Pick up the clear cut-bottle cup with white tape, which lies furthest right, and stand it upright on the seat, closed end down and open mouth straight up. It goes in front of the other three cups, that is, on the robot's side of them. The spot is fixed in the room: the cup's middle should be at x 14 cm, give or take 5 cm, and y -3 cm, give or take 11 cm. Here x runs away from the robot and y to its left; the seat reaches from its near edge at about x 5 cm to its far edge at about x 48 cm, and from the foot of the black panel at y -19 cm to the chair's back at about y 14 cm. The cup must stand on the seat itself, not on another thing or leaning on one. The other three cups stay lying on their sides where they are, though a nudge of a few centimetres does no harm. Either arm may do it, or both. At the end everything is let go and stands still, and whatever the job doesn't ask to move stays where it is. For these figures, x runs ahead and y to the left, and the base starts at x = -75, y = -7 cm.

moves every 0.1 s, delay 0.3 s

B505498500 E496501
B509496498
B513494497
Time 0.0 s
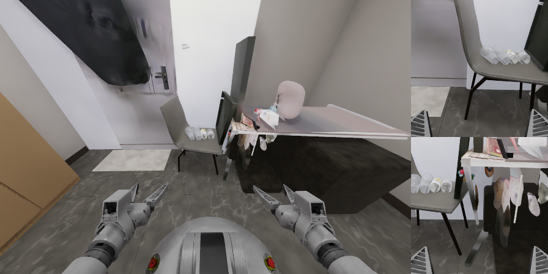C534 R571615332498539592600500503119e553561172 L444611333502536593600496500119e443557169 E500533

B517492497
B519490497
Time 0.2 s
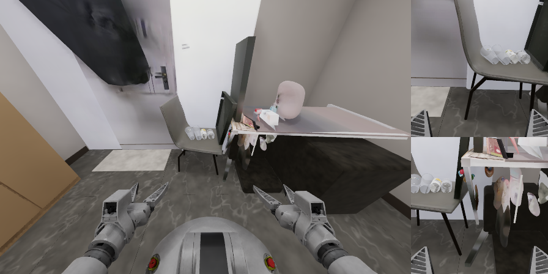C534 R571615332498539592600500503119e553561172 L444611333502536593600496500119e443557170 E500533

B520490497
B520490497
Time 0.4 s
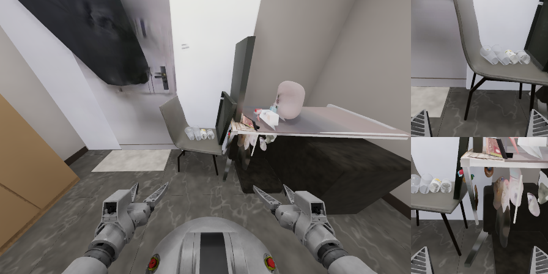C534 R571615332498539592600500503119e553561172 L444611333502536593600496500119e443557169 E500533

B520490497
B520490496
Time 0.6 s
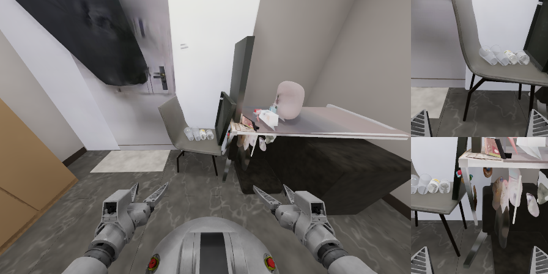C534 R571615332498539592600500503119e553561172 L444611333502536593600496500119e443557169 E500533

B520490496
B520489496
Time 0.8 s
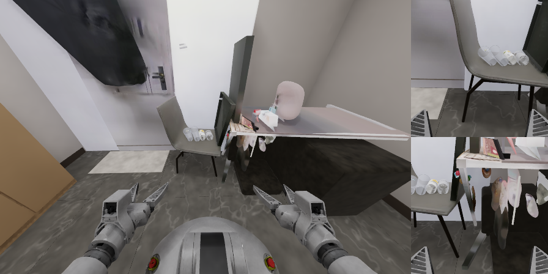C534 R571615332498539592600500503119e553561172 L444611332502536593600496500119e443557169 E500533

B520489496
B520489497
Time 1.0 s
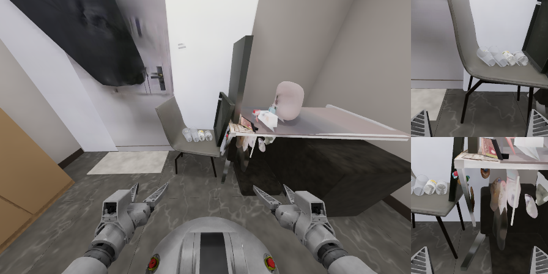C534 R571615332498539592600500503119e553561172 L444611332502536593600496500119e443557169 E500533

B520490497
B520490497
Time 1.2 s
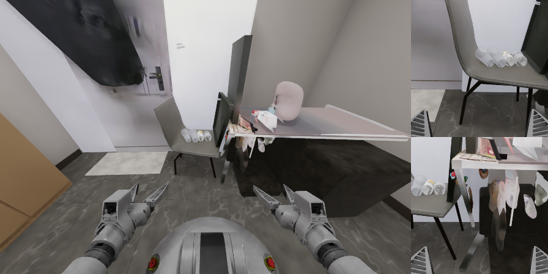C534 R571615332498539592600500503119e553561172 L444611333502536593600496500119e443557169 E500533

B520490496
B520490496
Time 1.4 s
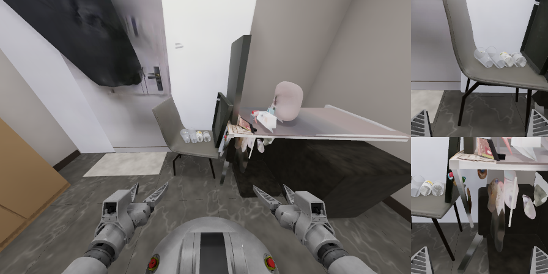C534 R571615332498539592600500503119e553561172 L444611333502536593600496500119e443557169 E500533

B520490496
B520490497
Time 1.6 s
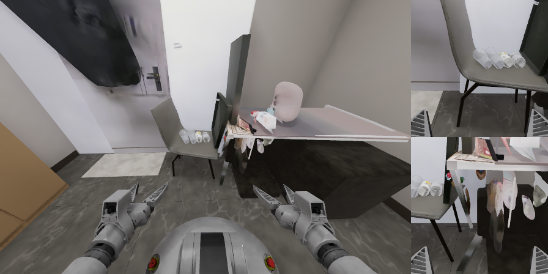C534 R571615332498539592600500503119e553561172 L444611333502536593600496500119e443557169 E500533

B520490497
B520490497
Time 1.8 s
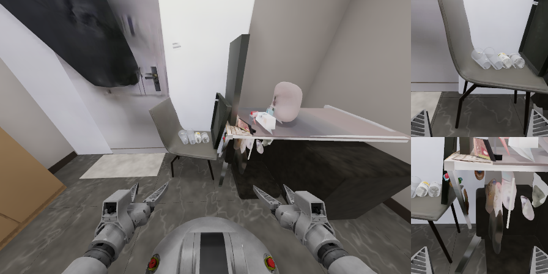C534 R571615332498539592600500503119e553561172 L444611333502536593600496500119e443557169 E500533

B520490496
B520490496
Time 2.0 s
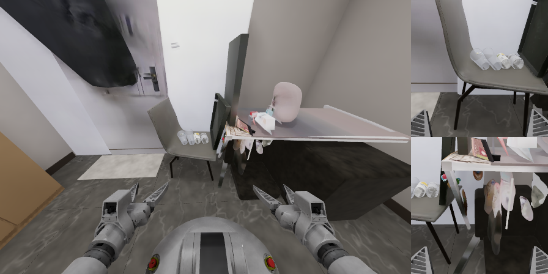C534 R571615332498539592600500503119e553561172 L444611333502536593600496500119e443557169 E500533

B520490496
B520490496
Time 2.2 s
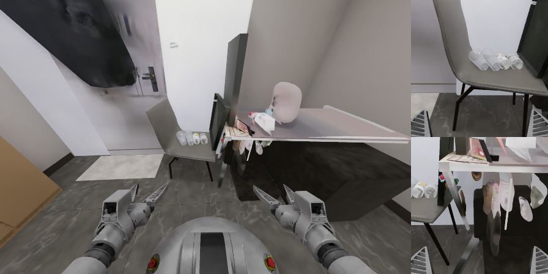C534 R571615332498539592600500503119e553561172 L444611333502536593600496500119e443557169 E500533

B521490497
B521490497
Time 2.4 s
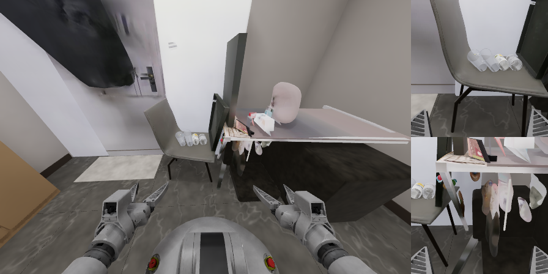C534 R571615332498539592600500503119e553561172 L444611333502536593600496500119e443557169 E500533

B521489497
B520489496
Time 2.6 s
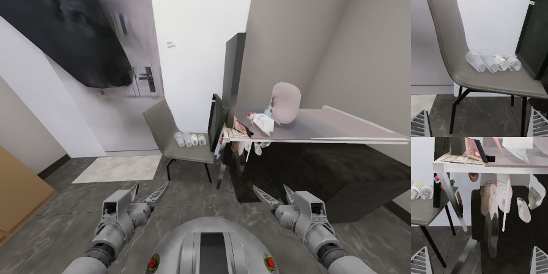C534 R571615332498539592600500503119e553561172 L444611333502536593600496500119e443557169 E500533

B520489496
B520490496
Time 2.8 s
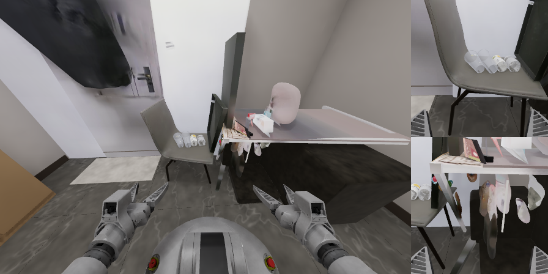C534 R571615332498539592600500503119e553561172 L444611333502536593600496500119e443557169 E500533

B520490496
B520490497
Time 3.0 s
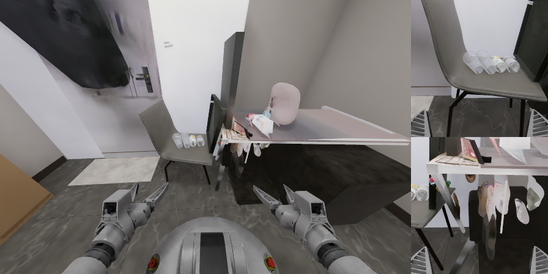C534 R571615332498539592600500503119e553561172 L444611333502536593600496500119e443557169 E500533

B520490497
B520490497
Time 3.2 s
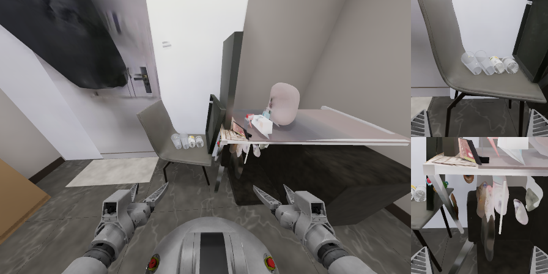C534 R571615332498539592600500503119e553561172 L444611333502536593600496500119e443557169 E500533

B520490496
B520490496
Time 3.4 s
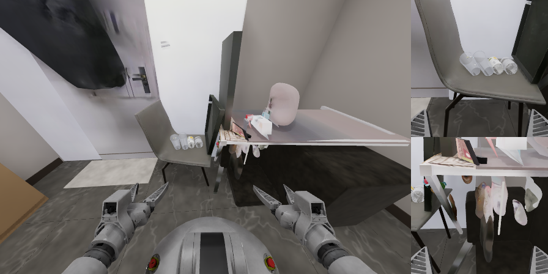C534 R571615332498539592600500503119e553561172 L444611333502536593600496500119e443557169 E500533

B520490496
B520490496
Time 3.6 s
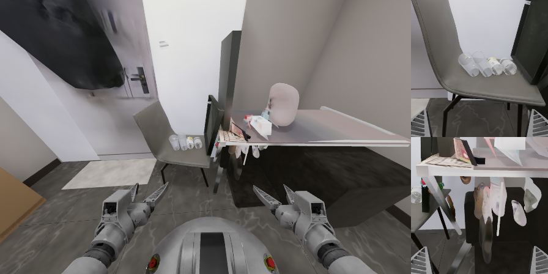C534 R571615332498539592600500503119e553561172 L444611333502536593600496500119e443557169 E500533

B520490497
B521490497
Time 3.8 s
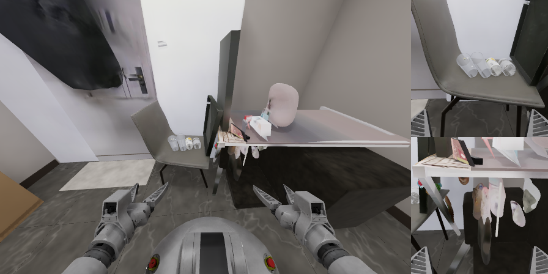C534 R571615332498539592600500503119e553561172 L444611333502536593600496500119e443557169 E500533

B521490497
B521490496
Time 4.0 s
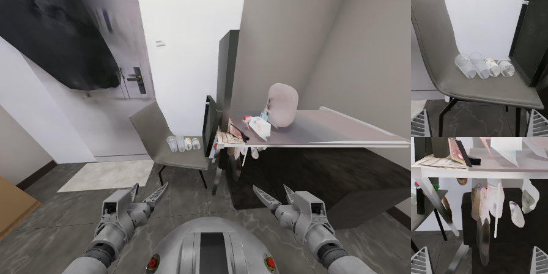C534 R571615332498539592600500503119e553561172 L444611333502536593600496500119e443557169 E500533

B520490496
B520490496
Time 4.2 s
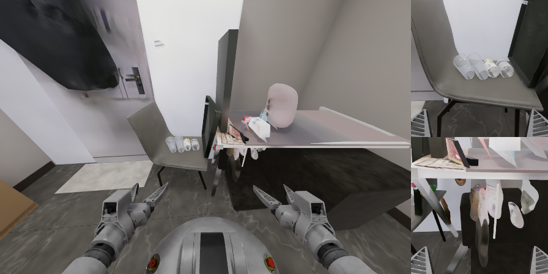C534 R571615332498539592600500503119e553561172 L444611333502536593600496500119e443557169 E500533

B520490496
B520490496
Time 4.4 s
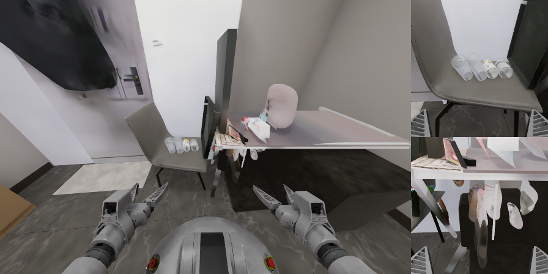C534 R571615332498539592600500503119e553561172 L444611333502536593600496500119e443557169 E500533

B520490497
B520490497
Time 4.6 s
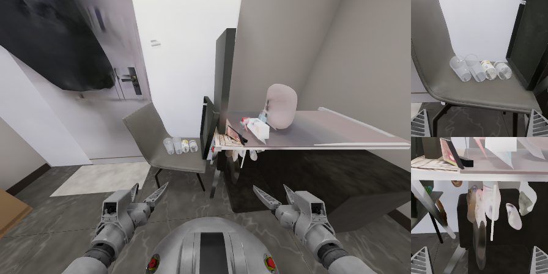C534 R571615332498539592600500503119e553561172 L444611333502536593600496500119e443557169 E500533

B520489497
B520489496
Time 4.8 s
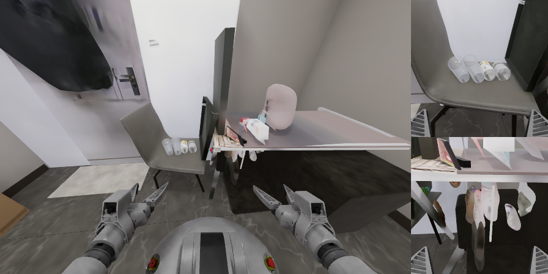C534 R571615332498539592600500503119e553561172 L444611333502536593600496500119e443557169 E500533

B520489496
B520490496
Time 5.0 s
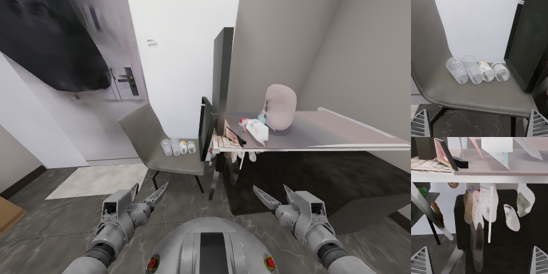C534 R571615332498539592600500503119e553561172 L444611333502536593600496500119e443557169 E500533

B521490496
B521490497
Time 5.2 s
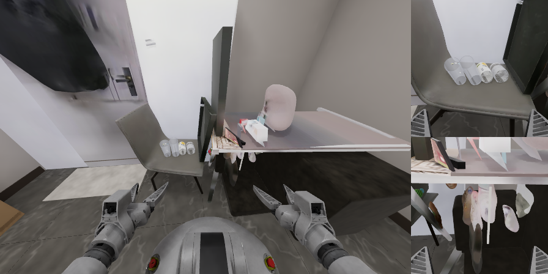C534 R571615332498539592600500503119e553561172 L444611333502536593600496500119e443557169 E500533

B521490497
B520490497
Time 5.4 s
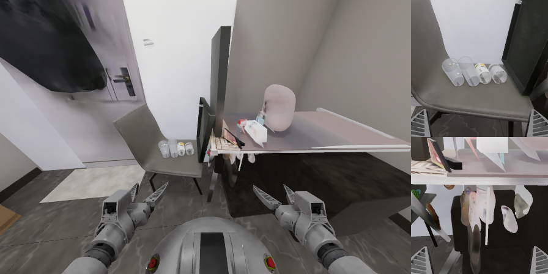C534 R571615332498539592600500503119e553561172 L444611333502536593600496500119e443557169 E500533

B520490496
B520490496
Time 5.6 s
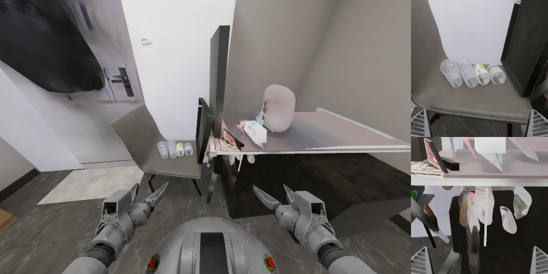C534 R571615332498539592600500503119e553561172 L444611333502536593600496500119e443557169 E500533

B520490496
B520490497
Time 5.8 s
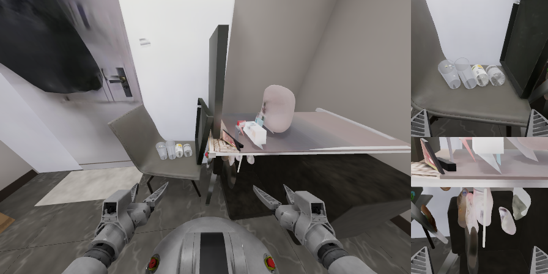C534 R571615332498539592600500503119e553561172 L444611333502536593600496500119e443557169 E500533

B520490497
B520490496
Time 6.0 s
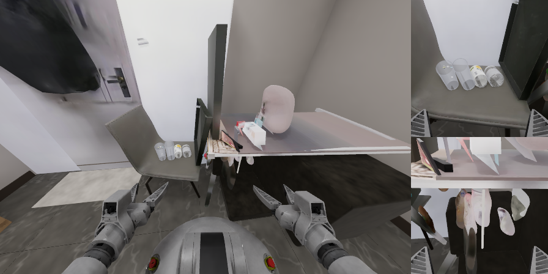C534 R571615332498539592600500503119e553561172 L444611333502536593600496500119e443557169 E500533

B520490496
B520490496
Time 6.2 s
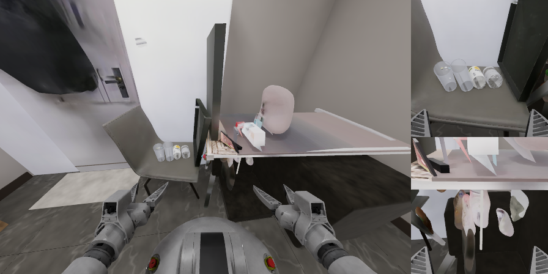C534 R571615332498539592600500503119e553561172 L444611333502536593600496500119e443557169 E500533

B521490497
B521490497
